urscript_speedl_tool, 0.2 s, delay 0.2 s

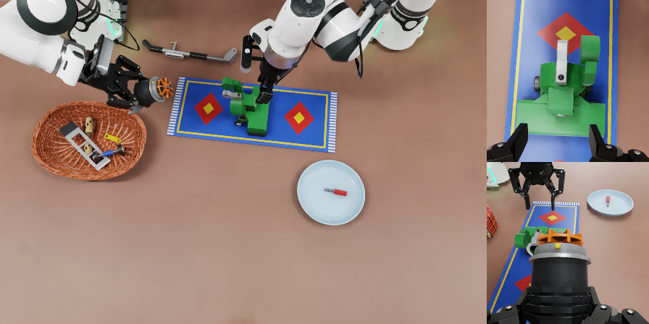R -264 809 481, 76 65 -6, -5 -3 -100, 61. L 34 894 538, -25 97 3, 10 0 100, 67. Camera 1039, -2 94 33, 100 2 0

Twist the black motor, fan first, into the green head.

speedl(in_tool([0.001, 0.004, -0.003, 0.00, 0.00, 0.00]), a=5) # right
rq_move(195) # right
speedl(in_tool([0.003, 0.002, 0.000, 0.00, 0.01, -0.02]), a=5) # left
rq_move(61) # left
